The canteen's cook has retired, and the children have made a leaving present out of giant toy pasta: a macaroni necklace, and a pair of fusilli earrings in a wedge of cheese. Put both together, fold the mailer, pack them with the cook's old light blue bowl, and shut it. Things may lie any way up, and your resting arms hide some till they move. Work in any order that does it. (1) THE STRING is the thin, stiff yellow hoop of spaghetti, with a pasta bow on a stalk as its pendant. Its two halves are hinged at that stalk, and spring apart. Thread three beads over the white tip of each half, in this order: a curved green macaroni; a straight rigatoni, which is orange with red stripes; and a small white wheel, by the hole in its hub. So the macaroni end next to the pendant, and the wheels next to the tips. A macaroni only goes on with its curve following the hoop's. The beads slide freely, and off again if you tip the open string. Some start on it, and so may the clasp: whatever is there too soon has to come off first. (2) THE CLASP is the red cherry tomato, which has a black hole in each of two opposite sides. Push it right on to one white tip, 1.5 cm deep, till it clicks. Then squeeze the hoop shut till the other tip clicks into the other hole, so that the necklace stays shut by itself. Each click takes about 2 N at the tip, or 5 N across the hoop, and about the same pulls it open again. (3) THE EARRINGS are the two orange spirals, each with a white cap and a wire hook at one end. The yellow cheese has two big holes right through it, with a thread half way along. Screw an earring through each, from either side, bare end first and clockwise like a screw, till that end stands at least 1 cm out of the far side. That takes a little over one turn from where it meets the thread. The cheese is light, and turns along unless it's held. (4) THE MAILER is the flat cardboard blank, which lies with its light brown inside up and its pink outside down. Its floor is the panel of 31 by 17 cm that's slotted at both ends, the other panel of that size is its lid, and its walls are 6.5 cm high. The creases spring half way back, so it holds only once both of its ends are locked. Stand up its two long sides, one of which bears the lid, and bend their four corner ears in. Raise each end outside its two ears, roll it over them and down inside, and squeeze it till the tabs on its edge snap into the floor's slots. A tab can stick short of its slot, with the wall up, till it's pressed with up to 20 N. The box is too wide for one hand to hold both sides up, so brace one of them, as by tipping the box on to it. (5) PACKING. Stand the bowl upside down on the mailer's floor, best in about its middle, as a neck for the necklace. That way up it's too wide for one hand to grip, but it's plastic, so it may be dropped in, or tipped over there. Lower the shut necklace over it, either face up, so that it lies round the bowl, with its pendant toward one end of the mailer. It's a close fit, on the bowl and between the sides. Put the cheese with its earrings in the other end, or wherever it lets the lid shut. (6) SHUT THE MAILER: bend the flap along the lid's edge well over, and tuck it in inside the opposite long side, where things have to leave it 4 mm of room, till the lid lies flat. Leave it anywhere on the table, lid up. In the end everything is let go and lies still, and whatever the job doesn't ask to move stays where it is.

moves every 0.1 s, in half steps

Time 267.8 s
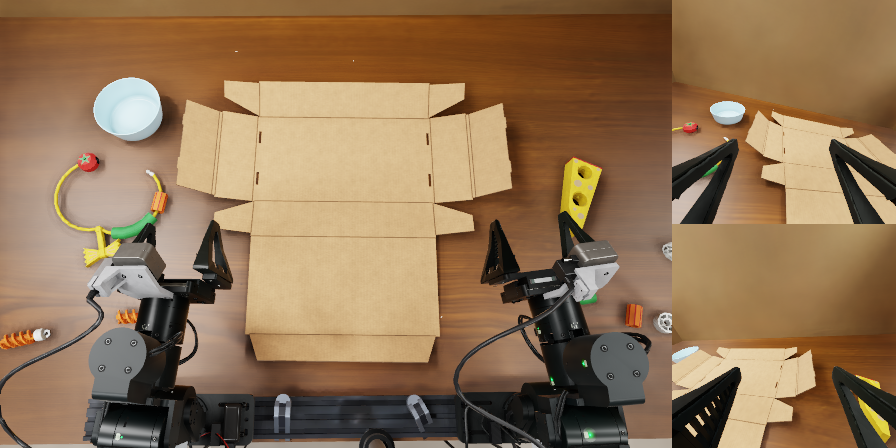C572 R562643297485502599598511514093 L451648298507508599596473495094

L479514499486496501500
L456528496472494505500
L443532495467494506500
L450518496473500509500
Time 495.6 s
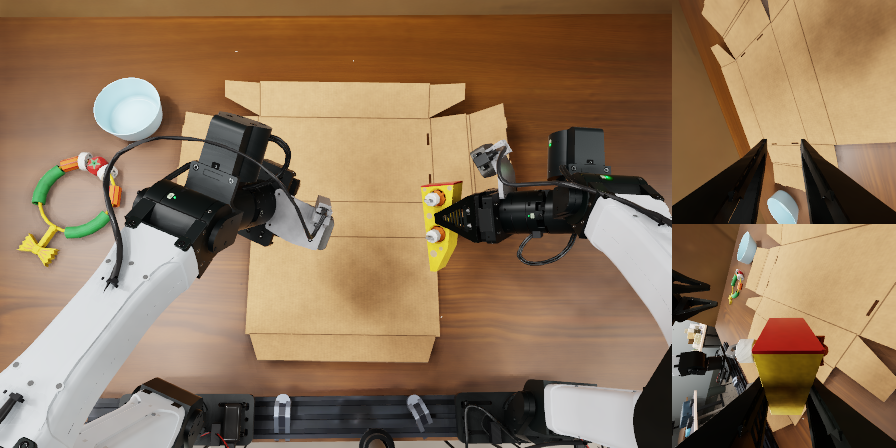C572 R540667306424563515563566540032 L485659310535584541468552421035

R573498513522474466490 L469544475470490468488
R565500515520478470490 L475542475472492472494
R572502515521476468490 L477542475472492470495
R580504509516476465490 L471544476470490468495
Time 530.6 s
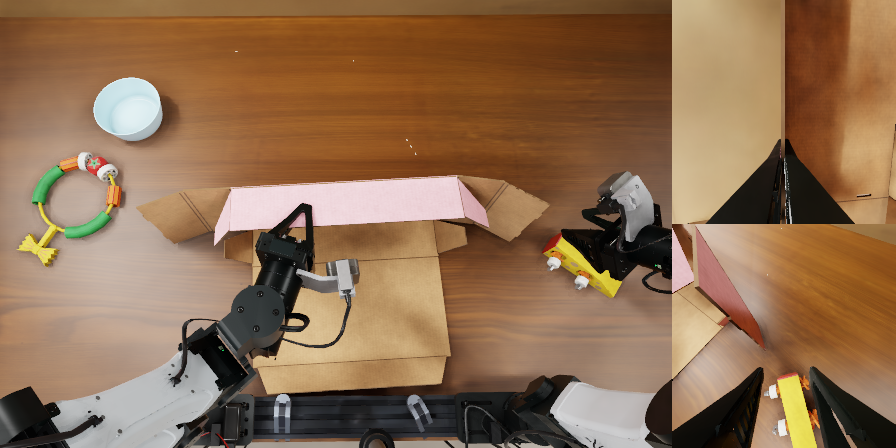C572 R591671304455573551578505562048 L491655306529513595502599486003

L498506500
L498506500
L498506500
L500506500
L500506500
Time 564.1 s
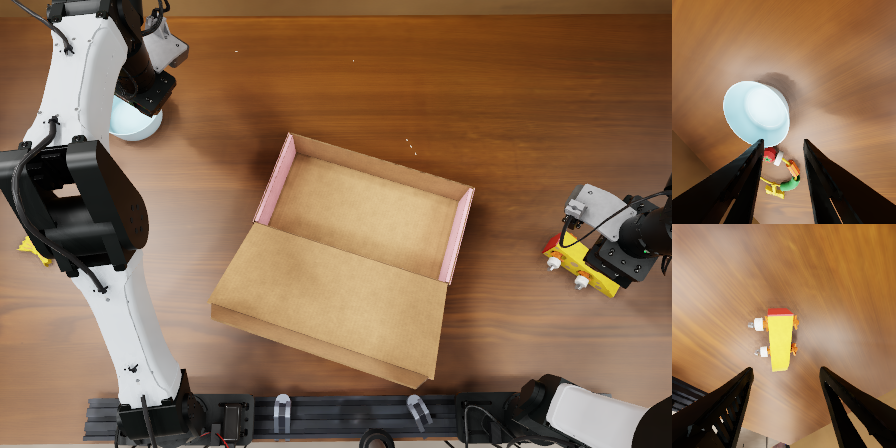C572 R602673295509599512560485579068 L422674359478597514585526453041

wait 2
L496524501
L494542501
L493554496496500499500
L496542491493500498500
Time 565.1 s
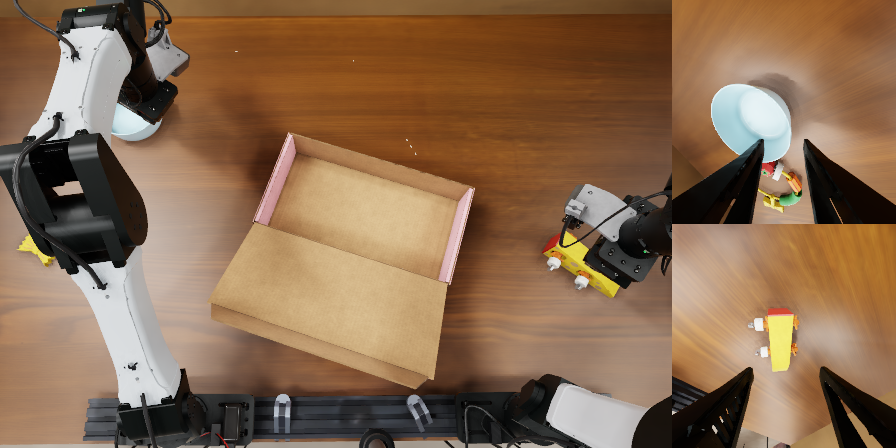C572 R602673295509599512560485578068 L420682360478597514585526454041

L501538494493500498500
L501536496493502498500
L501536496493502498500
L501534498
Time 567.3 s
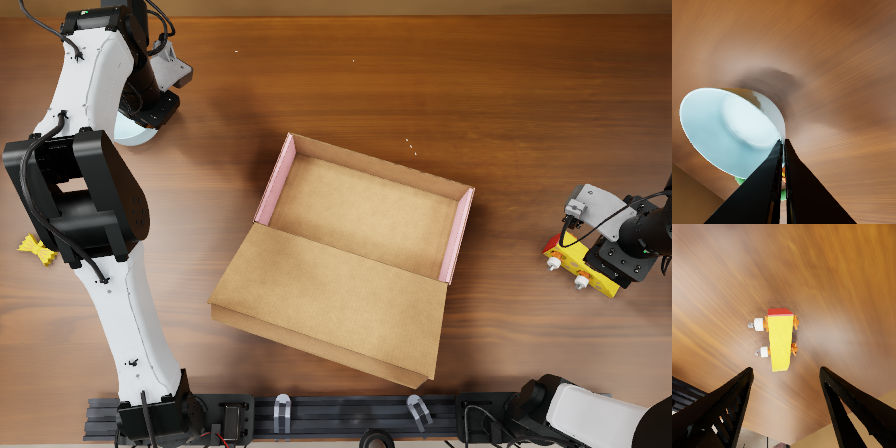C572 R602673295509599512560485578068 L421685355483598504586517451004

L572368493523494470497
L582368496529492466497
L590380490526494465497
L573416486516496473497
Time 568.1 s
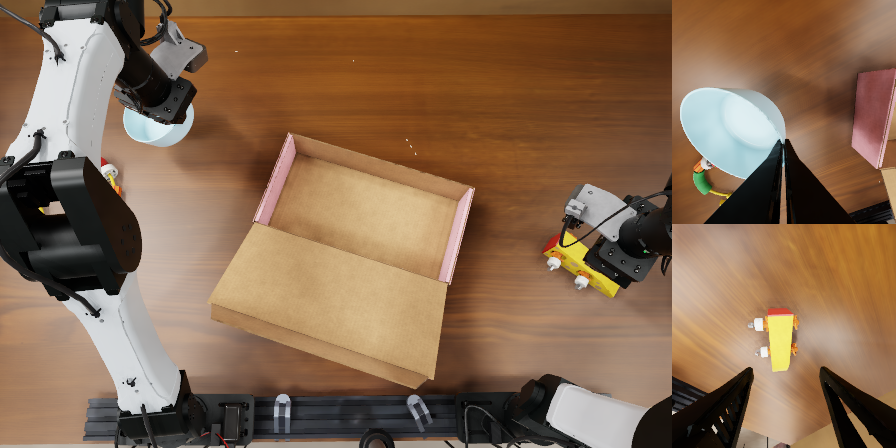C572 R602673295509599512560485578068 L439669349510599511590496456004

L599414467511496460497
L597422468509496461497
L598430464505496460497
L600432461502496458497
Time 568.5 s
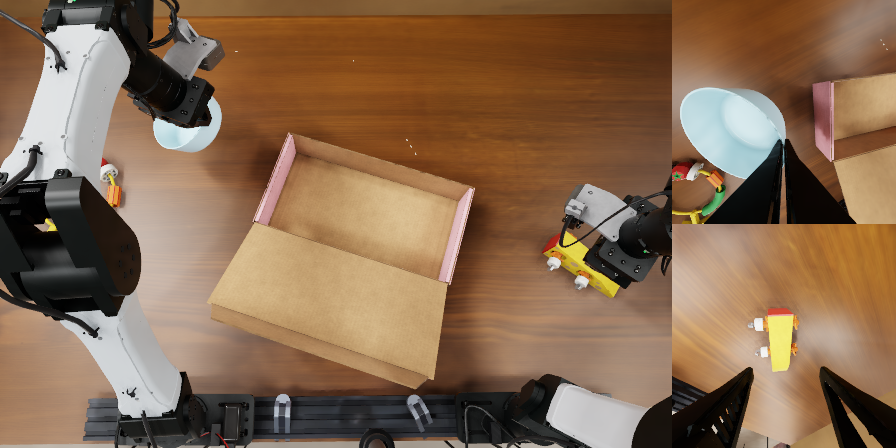C572 R602673295509599512560485578068 L454662344529595512588478458004

L596432464501496461497
L598430462500496459497
L599430459498498459497
L593434461499498461497
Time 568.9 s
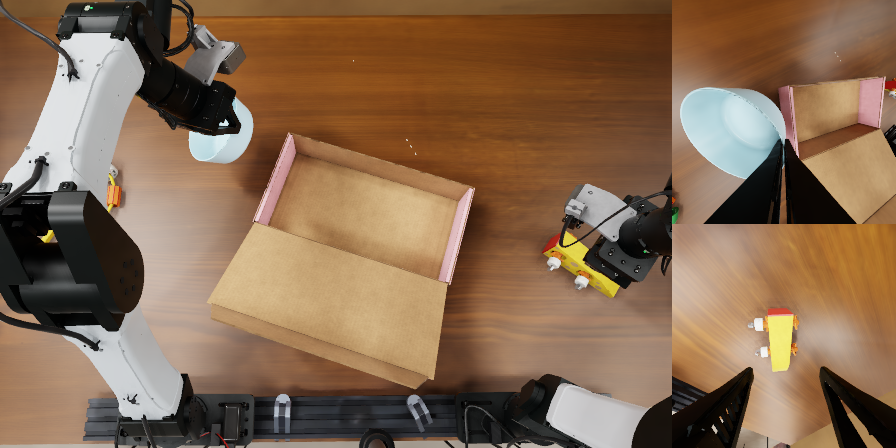C572 R602673295509599512560485578068 L466658338545589508583461461004

L595434460496498460497
L597436460494498458497
L592438463494500460497
L593438461492500459497
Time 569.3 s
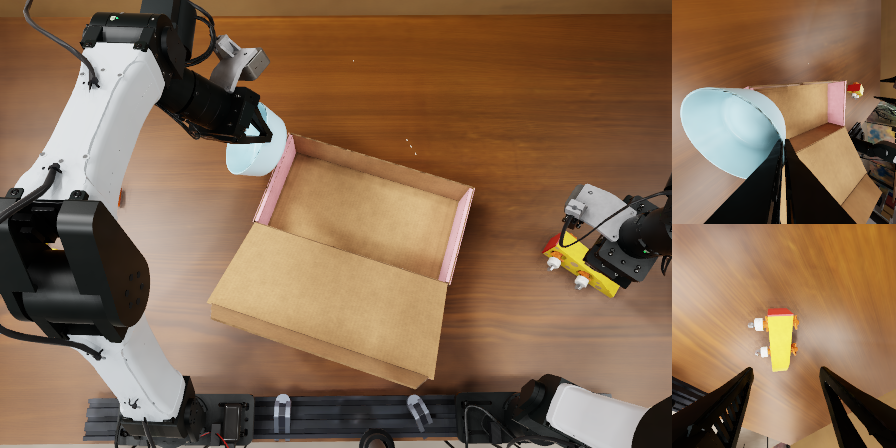C572 R602673295509599512560485578068 L479656333560580502576445465004

L597438458492502459497
L589438460492502461497
L590438457489502462497
L592440455486504460497
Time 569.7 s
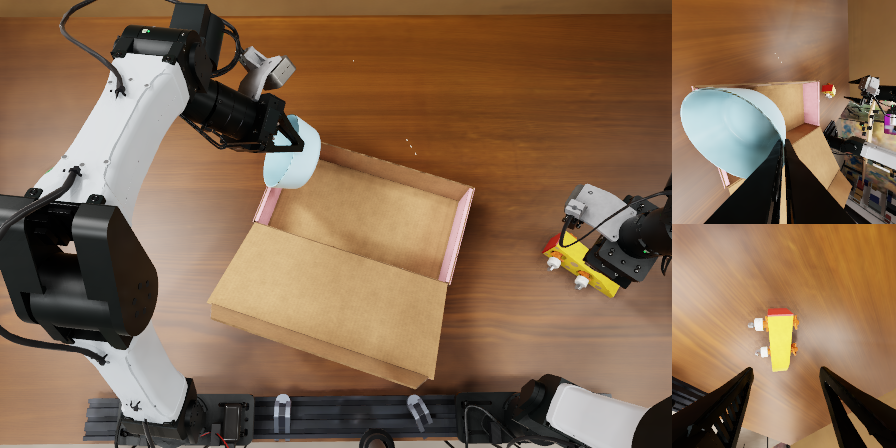C572 R602673295509599512560485578068 L491654328572570495565431469004

L584442457487504464497
L586444454485504463497
L587444454482506461497
L580446456483506465497
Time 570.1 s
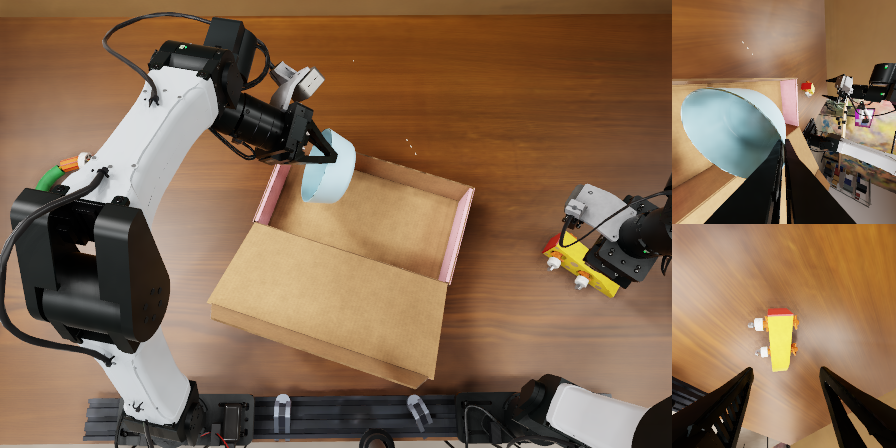C572 R602673295509599512560485578068 L503652323581557488553419475004

L583450453479508464497
L585458452474508463497
L575464455475508467497
L573482453472510470497
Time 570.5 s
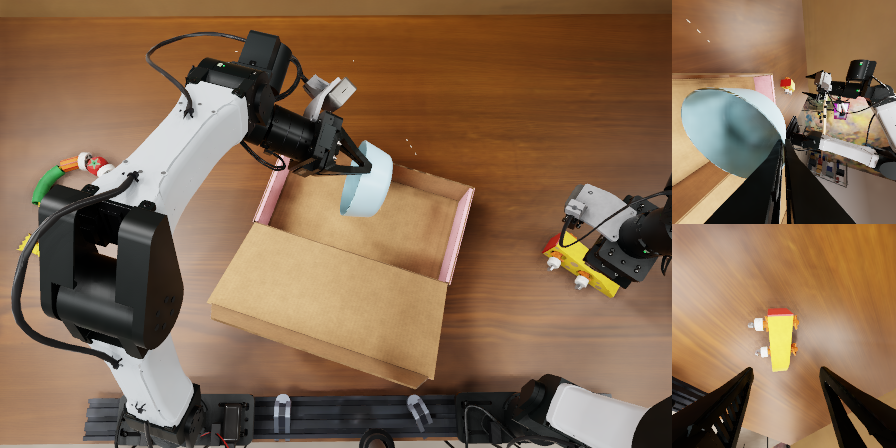C572 R602673295509599512560485578068 L513651319587545481542411479004

L571498456468510471497
L568510457467510473497
L548520461470508480497
L526520471476506487497
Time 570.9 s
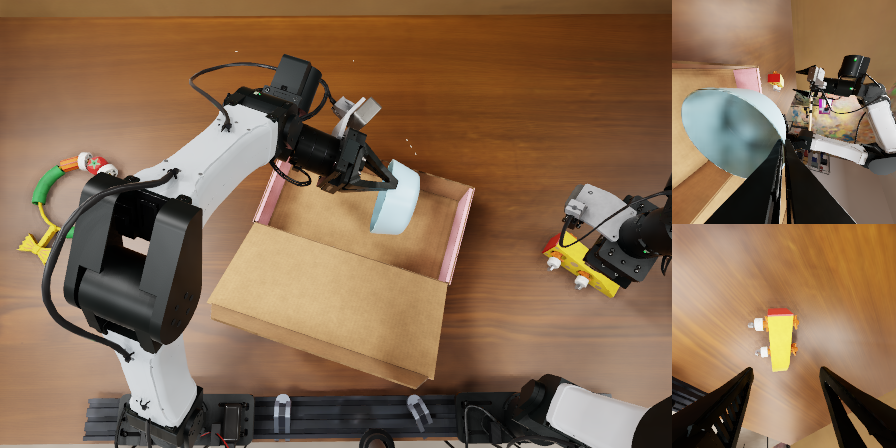C572 R602673295509599512560485578068 L523655314591533474530406486004

L514516482484504492497
L513514486490504492497
L511510487494504491497
L511506485494504493497
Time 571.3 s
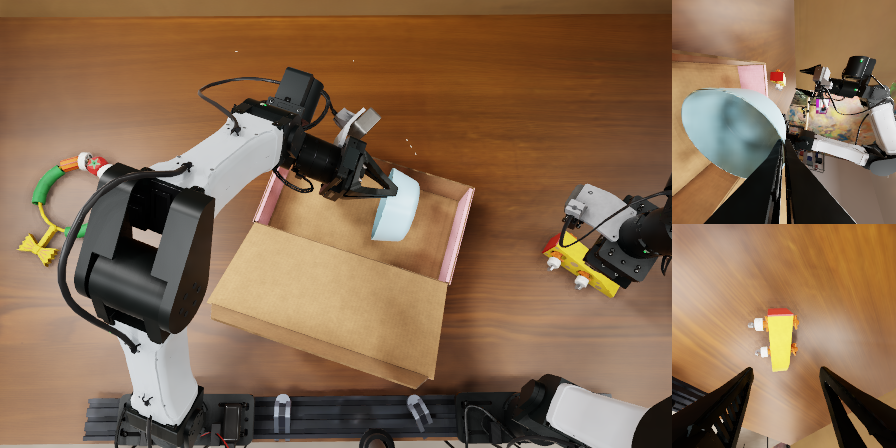C572 R602673295509599512560485578068 L524661314591530472529405490004

L511502485494504493497
L511500487494504493497
L513502486494504493497
L513502485494504493497
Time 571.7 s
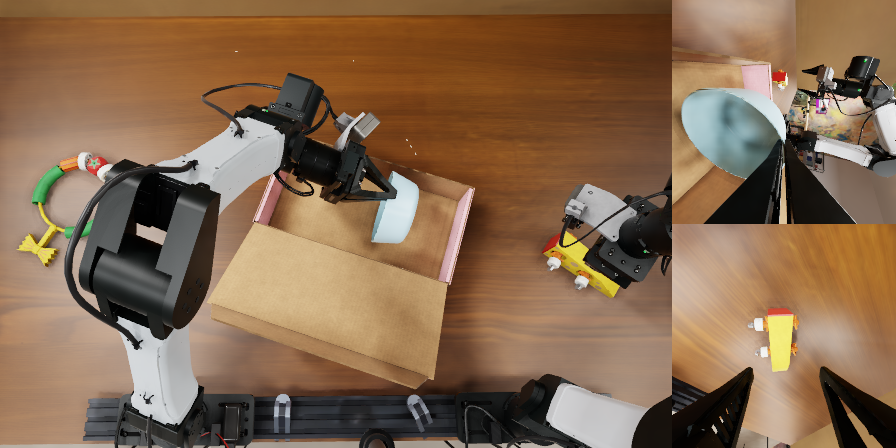C572 R602673295509599512560485578068 L524664314591530472528405491004

L511498485492504494497
L511490485492504494497
L511486487494504493497
L511484487497504495497
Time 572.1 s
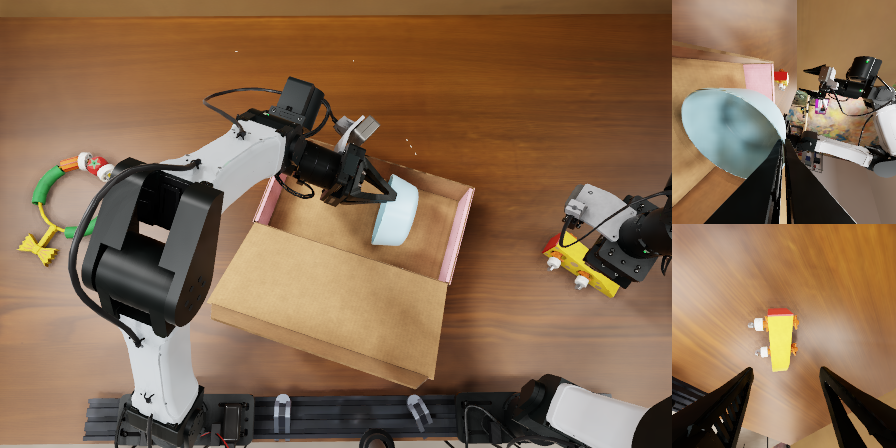C572 R602673295509599512560485578068 L524665313591529472528404492004

L511484487497504495497
L511484487497504495497
L508486490497504495497
L505488495
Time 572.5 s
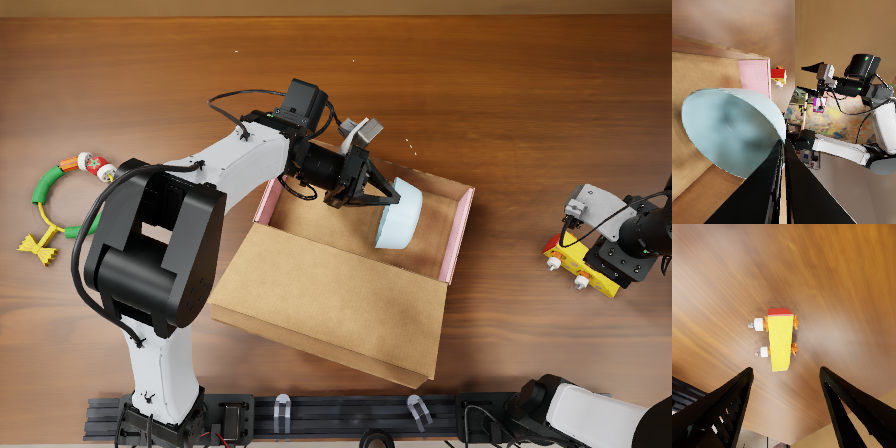C572 R602673295509599512560485578068 L525664312591527470527404493004

L501490498
L502494500
L500494500
L500496500
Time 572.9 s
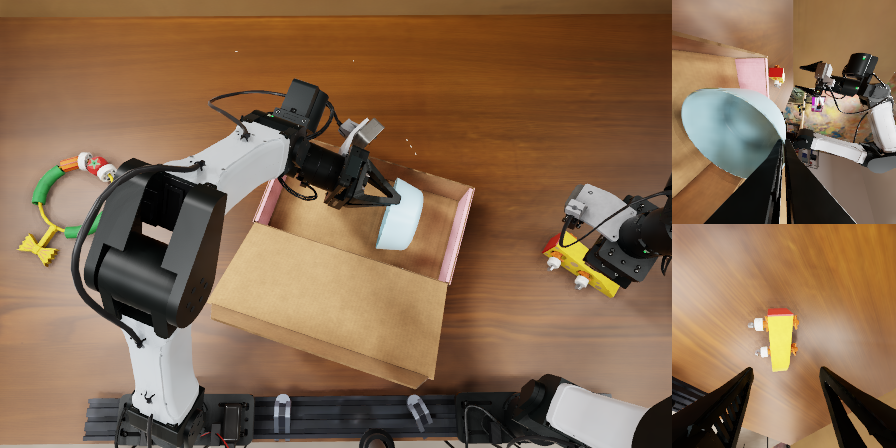C572 R602673295509599512560485578068 L525664312591526469526404494004

L500496502
L500496502
L500496502
L500496502
L500496502
L500496502
L500496502
L500496502
L500496502
L500496502
L500496502
L500496502
L500496502
L500496502
L501506504
L501514506
L502520508
L502520508
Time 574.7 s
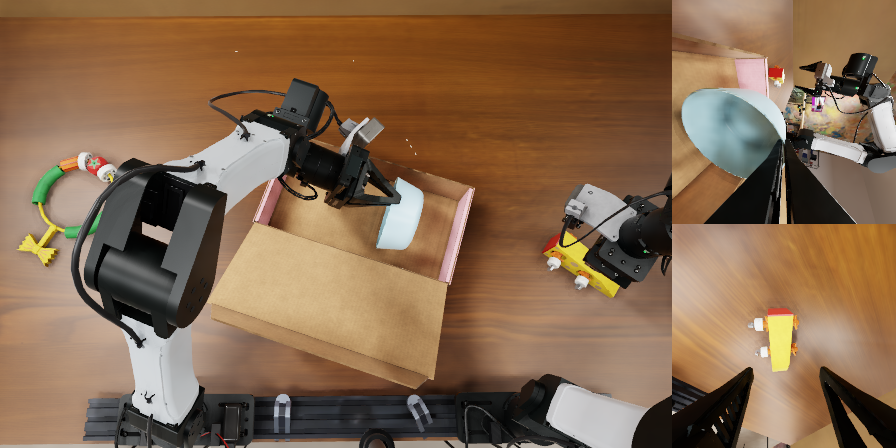C572 R602673295509599512560485578068 L525664312592526470526404494004

L501526506
L501534506
L501540506498502500497
L499546506
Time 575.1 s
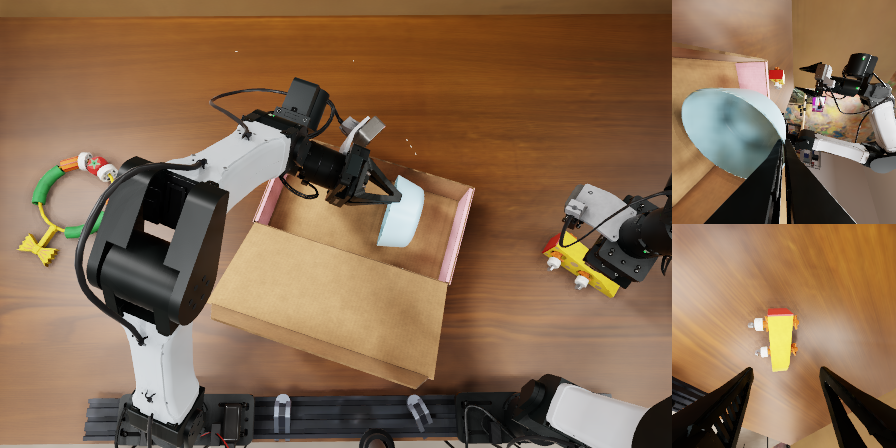C572 R602673295509599512560485578068 L526665313592526470525404492004

L499540504
L498532500
L498526500
L498524500
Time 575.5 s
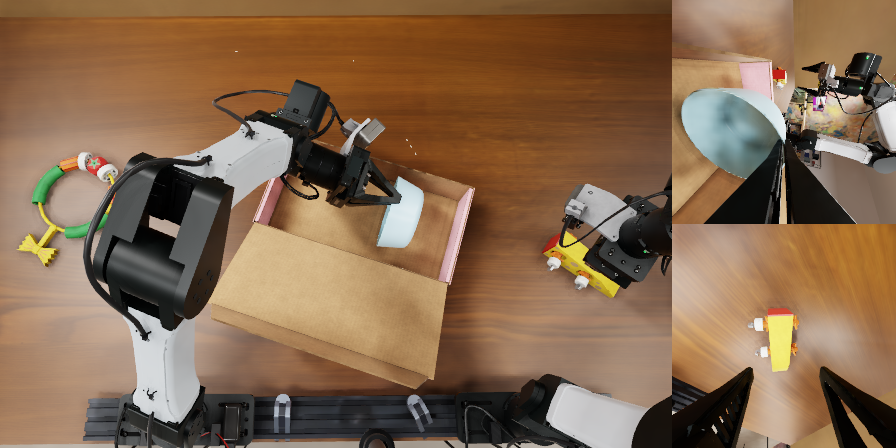C572 R602673295509599512560485578068 L526666313591526469525404492004

L498524500
L498524500
L498520500
L499512502
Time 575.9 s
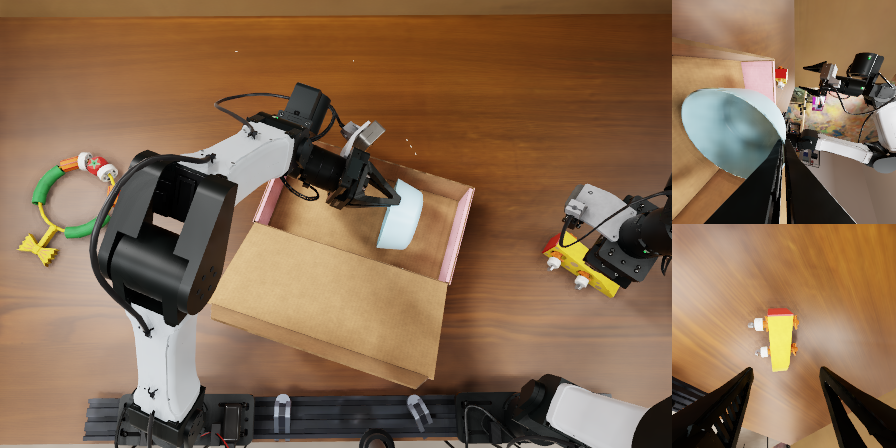C572 R602673295509599512560485578068 L526668313591526469524403493004

L499512502
L498512500
L496512501
L496512501
L496510501
L496510501
L498510500
L498510500
L498510500
L498510500
L498510500
L498510500501500504509
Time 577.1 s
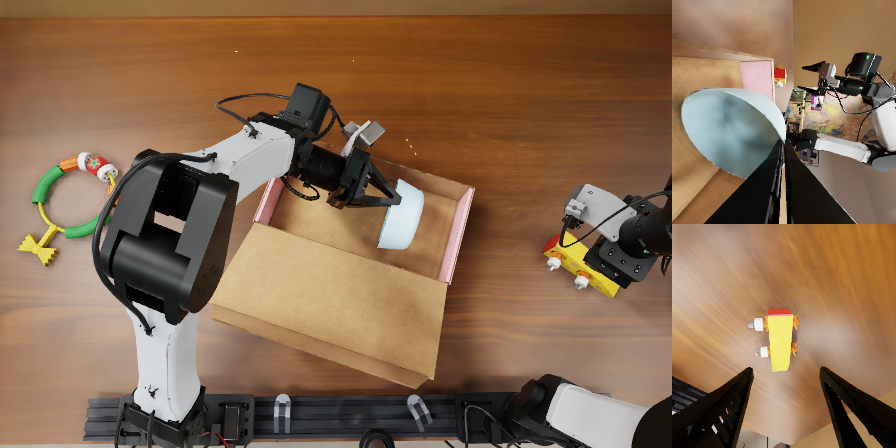C572 R602673295509599512560485578068 L526668313592524468523403493004

L498510500
L483510506
L466510511
L452514516503498503514
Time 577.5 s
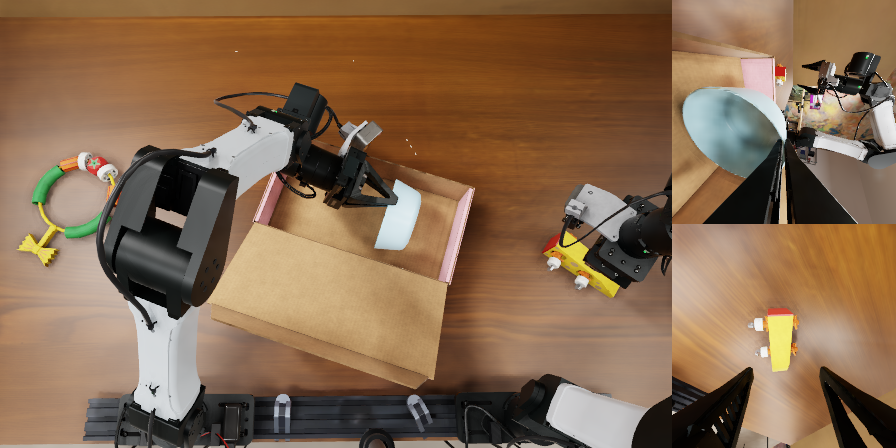C572 R602673295509599512560485578068 L523668313591524467524403496008

L448516521507498502500
L448518525511500501496
L453514526516502500495
L458524521519504502500
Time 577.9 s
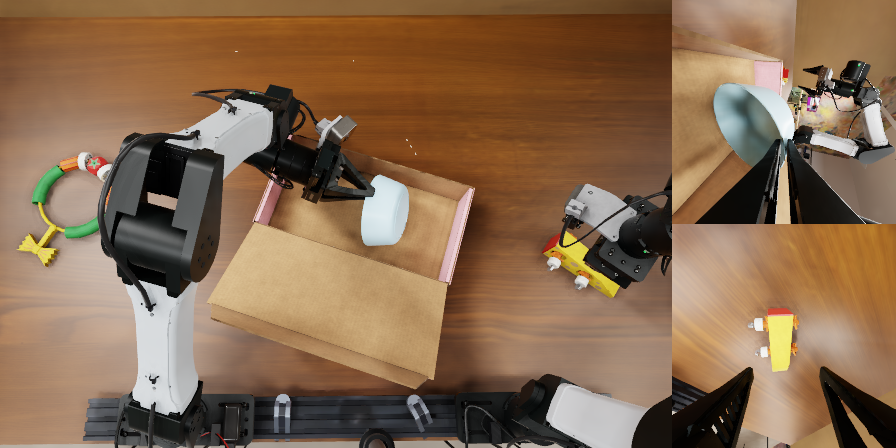C572 R602673295509599512560485578068 L515669317592522469524403500011

L462528513517504502500
L469524510515506502500
L483518504514506505500
L490512502513506503500
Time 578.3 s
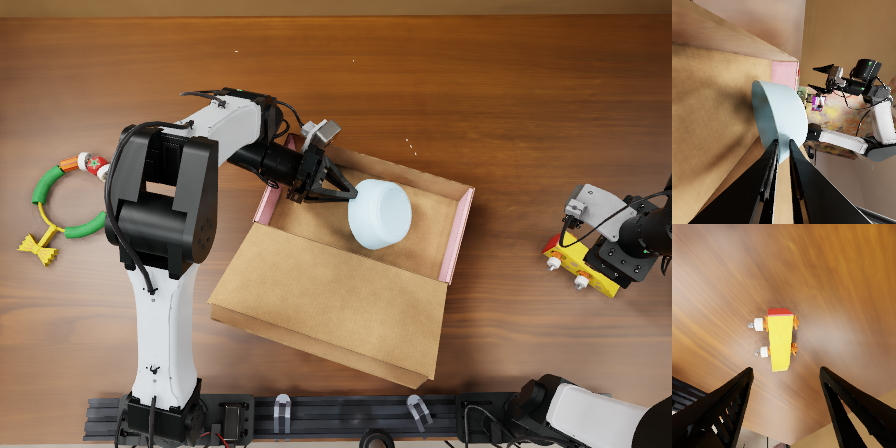C572 R602673295509599512560485578068 L509676318591527468527404497013

L492492508512502497500
L491488513509500496500
L489490513507500494500
L487492514505498495500
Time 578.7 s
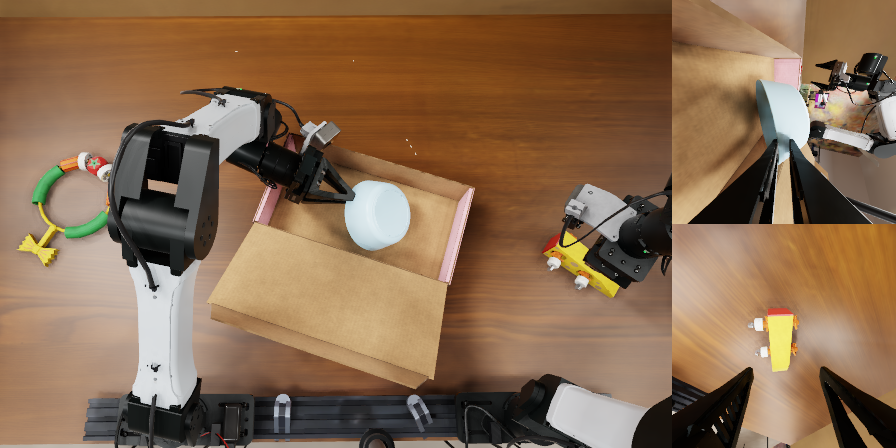C572 R602673295509599512560485578068 L508677318590527466527404493013

L487494515505498497500
L489492513
L493490512
L496488509
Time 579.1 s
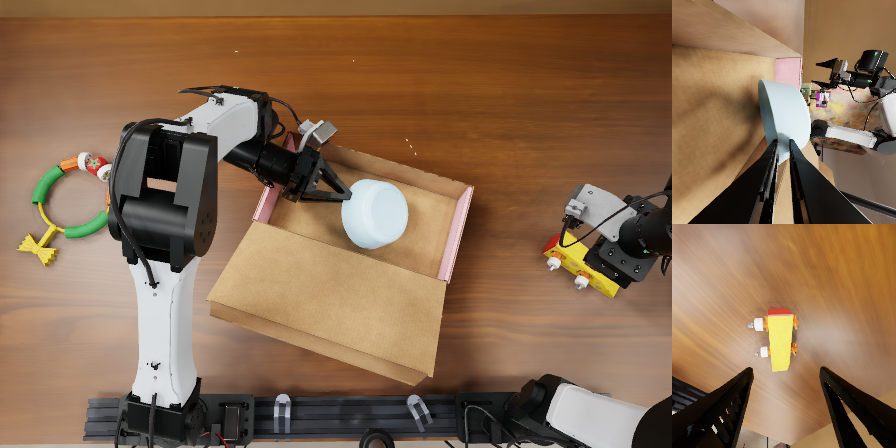C572 R602673295509599512560485578068 L507678318590528467526404491013

L496488509
L496488509498496499500
L496488509498496499500
L498488509
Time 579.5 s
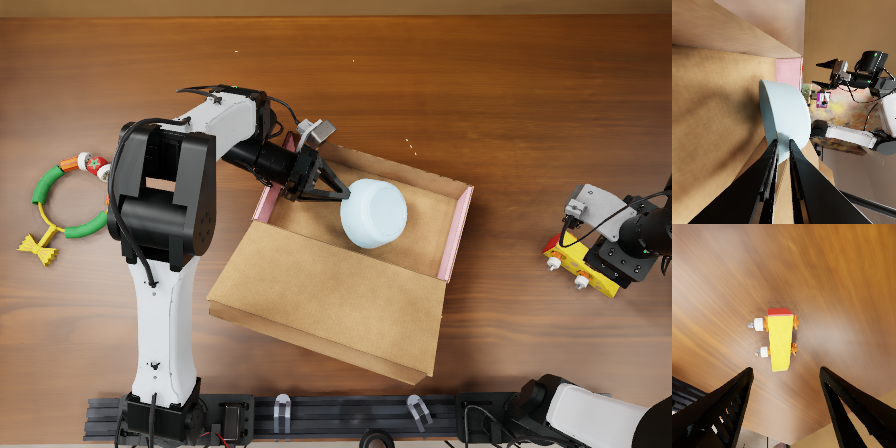C572 R602673295509599512560485578068 L506678319590528467526404491013

L501488506
L503488503
L505488503
L505490503
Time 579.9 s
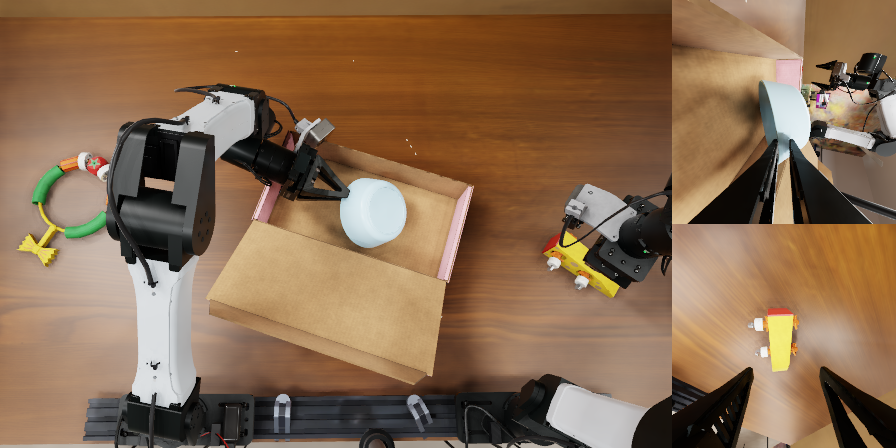C572 R602673295509599512560485578068 L506677319590528467527404492013

L503490503
L502490501
L502492501
L502492501
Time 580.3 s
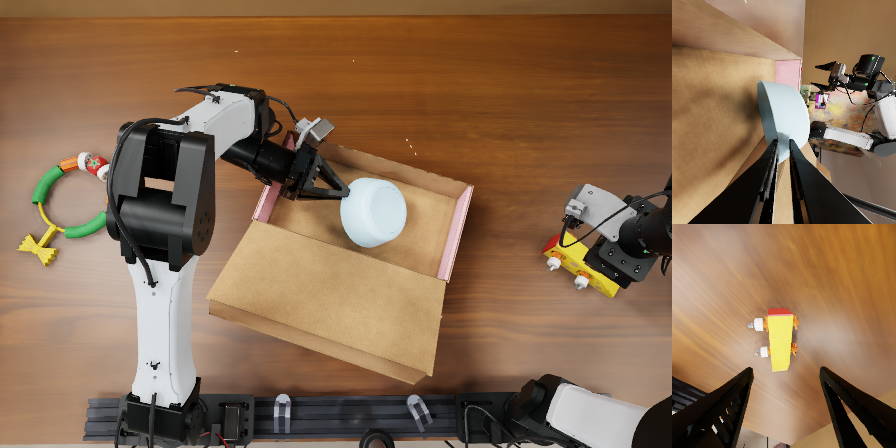C572 R602673295509599512560485578068 L506677319591527468526404493013

L502494501
L502494501
L502496501
L500496500
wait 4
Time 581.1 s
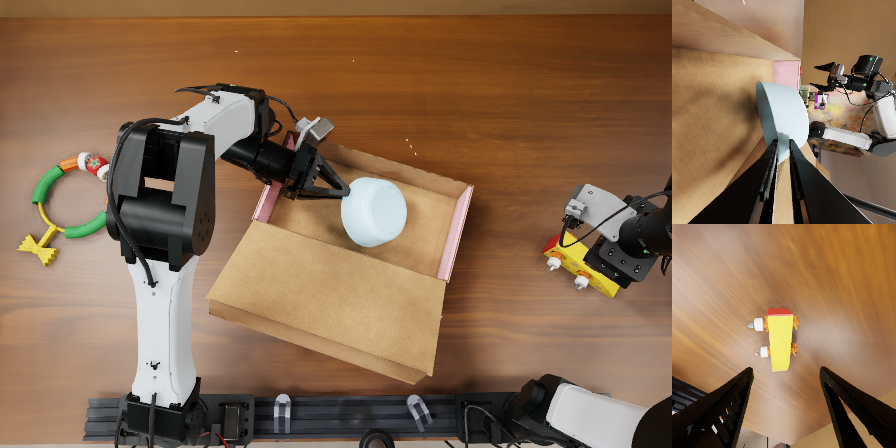C572 R602673295509599512560485578068 L506677320591527468526404493013

L505496497504500509517
L513494493509500520517
L513490485506498532523
L518490471499500539516
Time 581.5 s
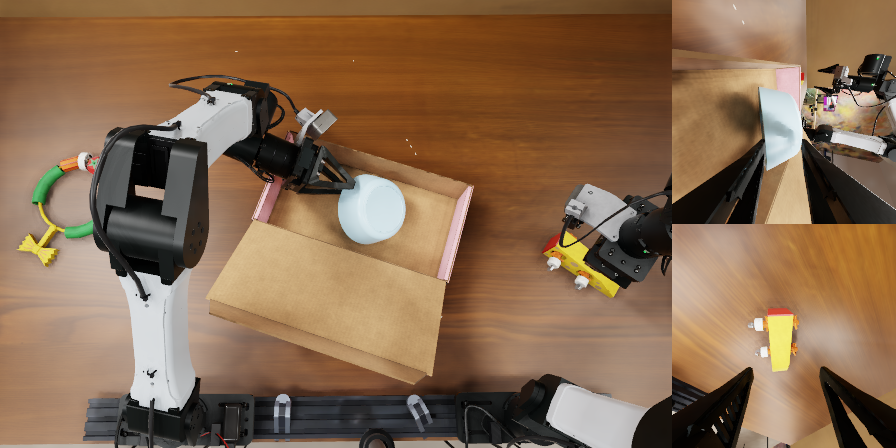C572 R602673295509599512560485578068 L508674321589535472532407483041

L517502469496500544523
L513516470497498548516
L506528476500498551523
L503532479503496553516
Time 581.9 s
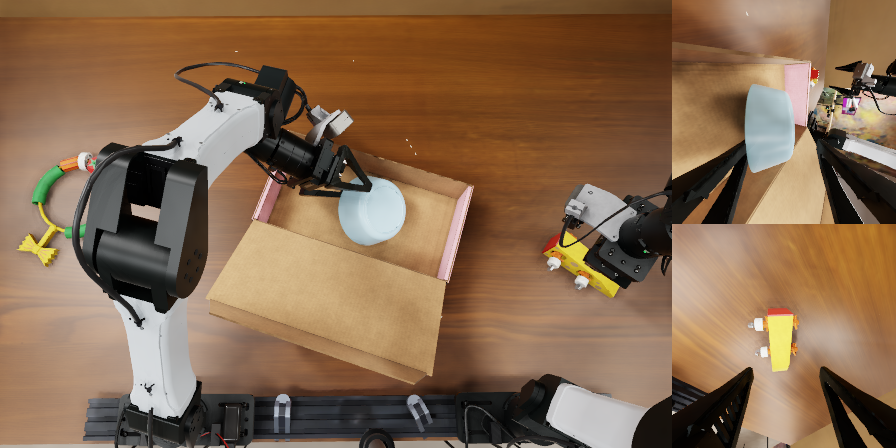C572 R602673295509599512560485578068 L511673319581553474549415480071

L498538484507496552519
L494542485509496553512
L485548489508496550510
L478552493510496547505
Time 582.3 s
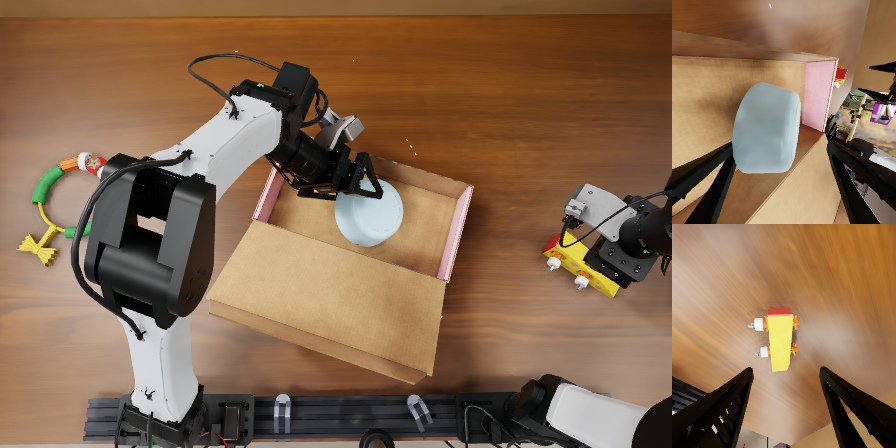C572 R602673295509599512560485578068 L512677318569568477564427477088

L472552496509498543500
L470550497510498541500
L467540500508500533500
L463532501507500527500
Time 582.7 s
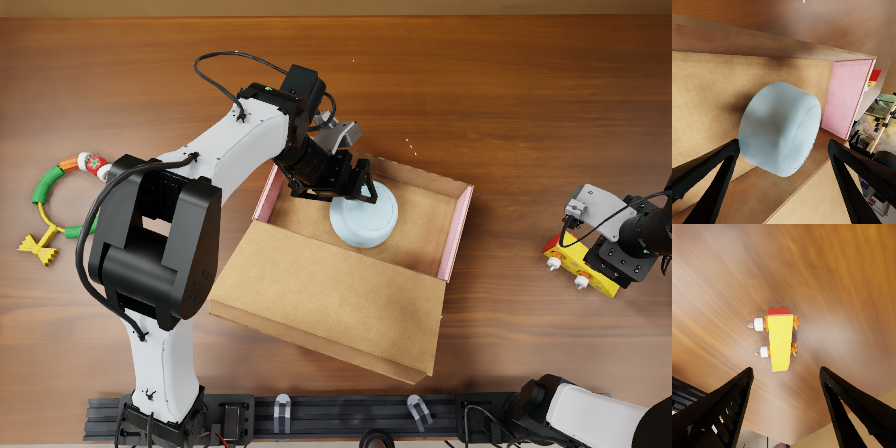C572 R602673295509599512560485578068 L509683319557580481576440475090

L465508500506500525500
L467488500507500527500
L474462504511500528500
L485438514517500527500
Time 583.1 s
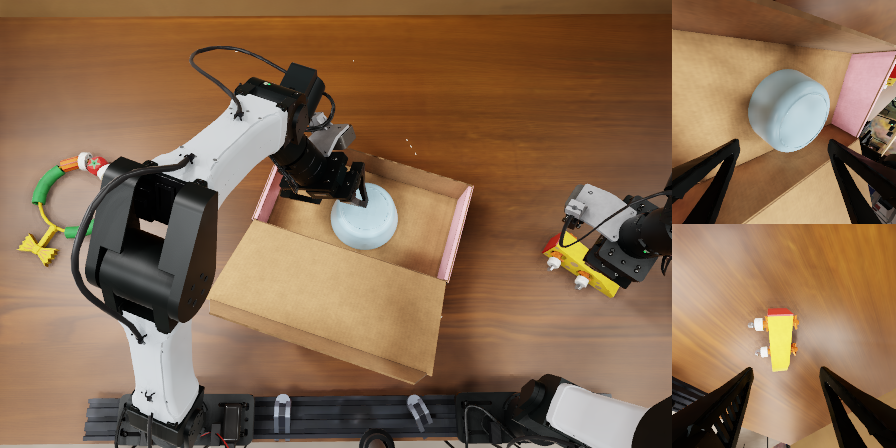C572 R602673295509599512560485578068 L505681318547586480582449475090

L494450516517500520500
L497474511514500513500
L493498506507500511500
L492504502504500509500
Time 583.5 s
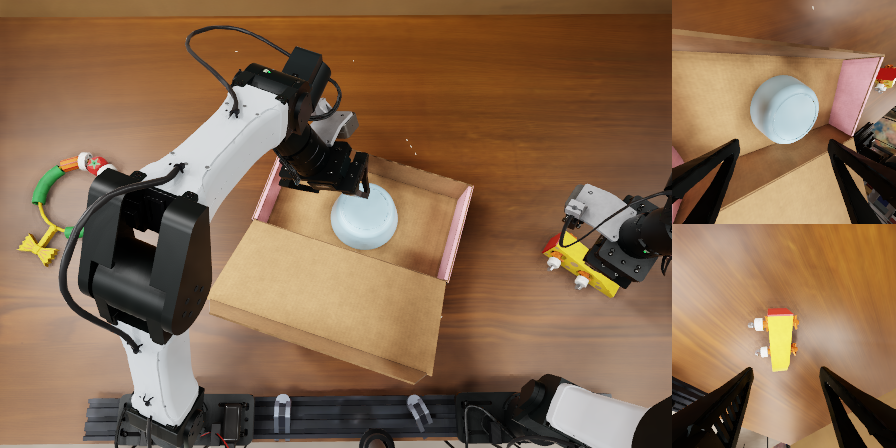C572 R602673295509599512560485578068 L505676319544588484584453473090

L494504501504500509500
L496502501504500507500
L498502499502500508500
hold
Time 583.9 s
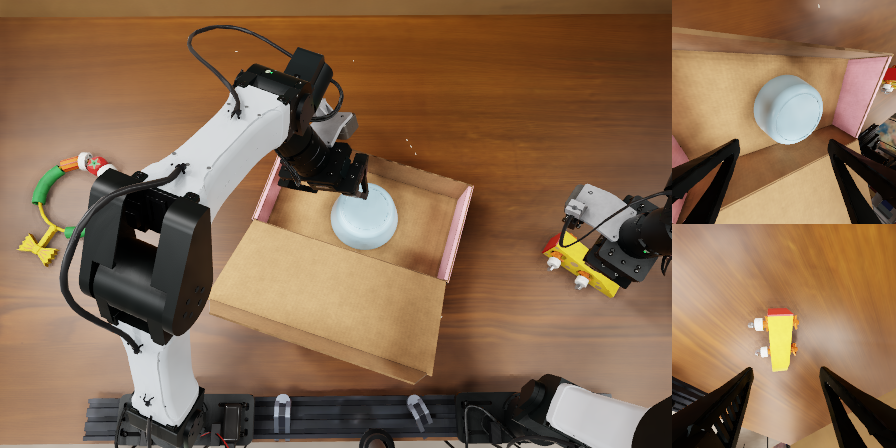C572 R602673295509599512560485578068 L504677319541590485585456472090

hold
hold
L500496502
L500496502
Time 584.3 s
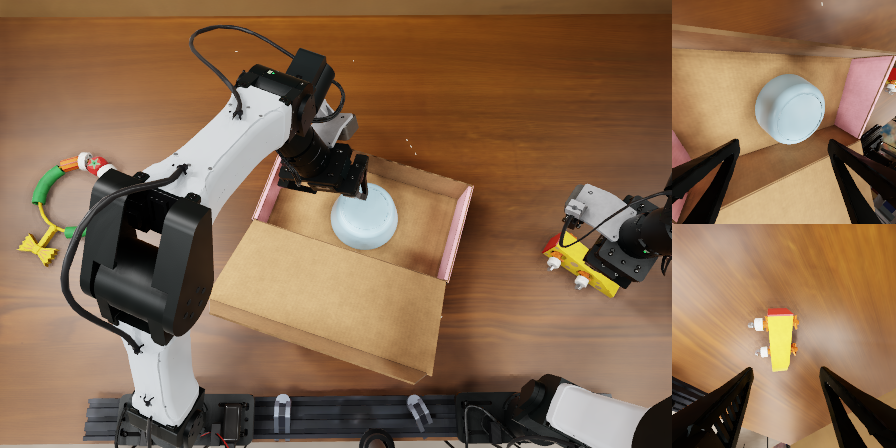C572 R602673295509599512560485578068 L504677319540590485586457472090

L500496502
L500496502
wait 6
L498462499
L493426498
L467428500508502500500
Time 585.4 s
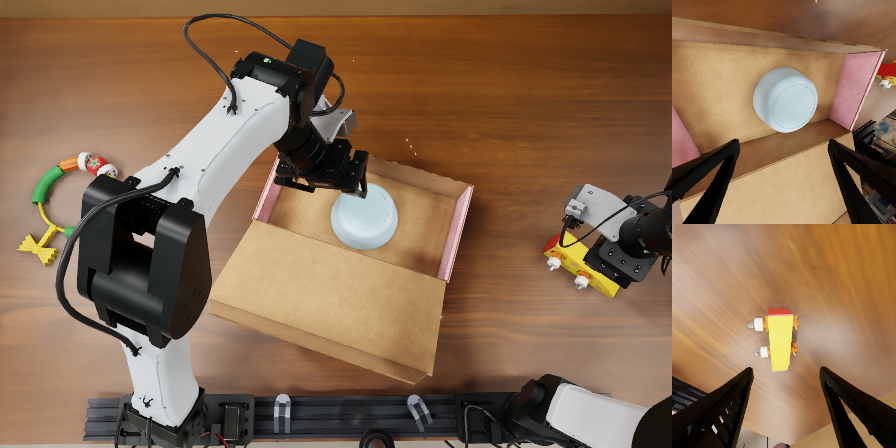C572 R602673295509599512560485578068 L503670318539590484586458473091

L441452502513502503500
L423480496508504506500
L406508488503504512500
L403526481501506514500
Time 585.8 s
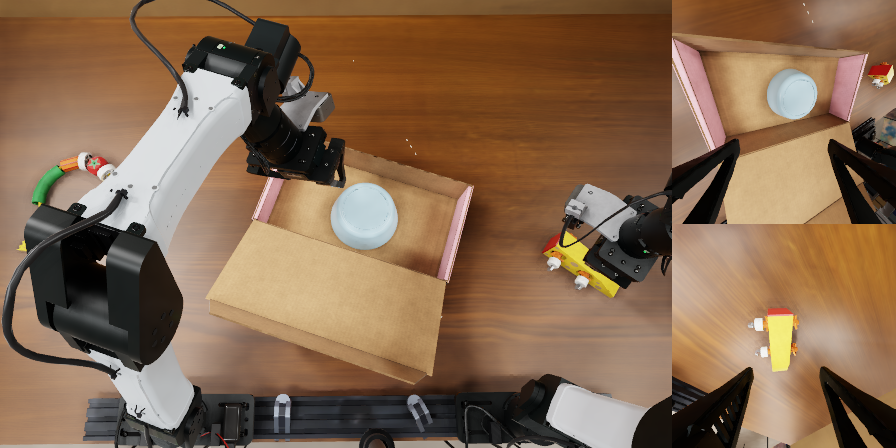C572 R602673295509599512560485578068 L493662319539592491587460470091

L402528477501506514500
L400526477503506514500
L400526477504508516500
L400526477504508516500
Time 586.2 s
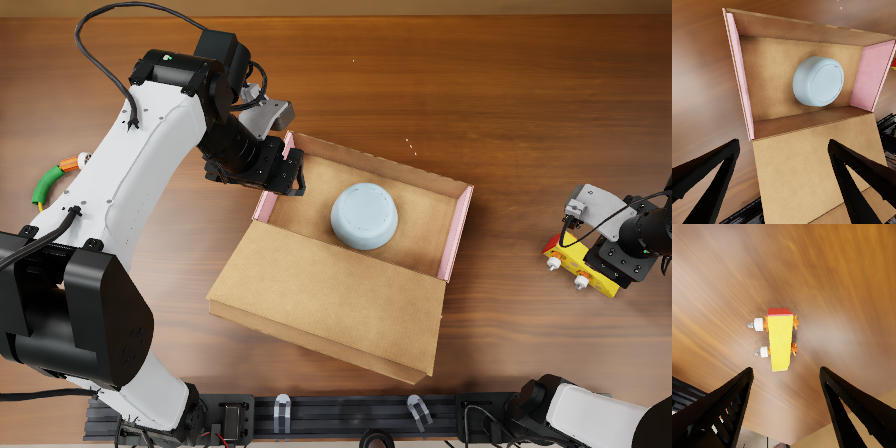C572 R602673295509599512560485578068 L480662317534594494588465469091

L402528477503510514500
L401530475501508514500
L403530474501510514500
L404530476501510514500
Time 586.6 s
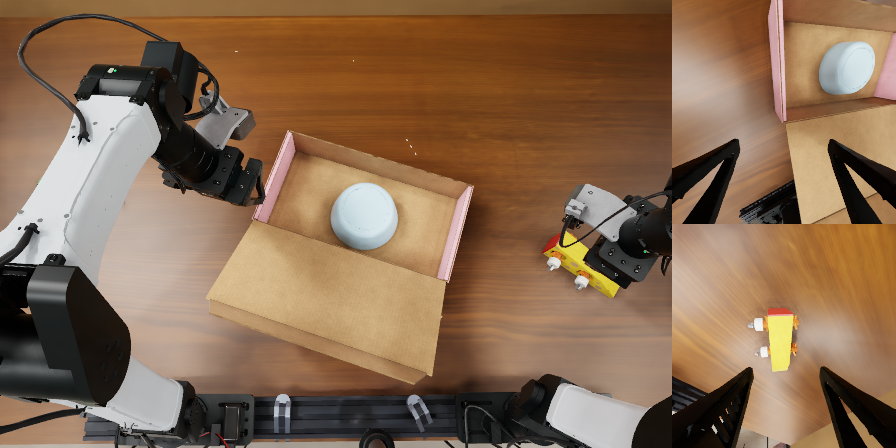C572 R602673295509599512560485578068 L463664314528596497590473466091

L404530476503510514500
L404530476503510514500
L406530476503510512500
L406530476501510512500
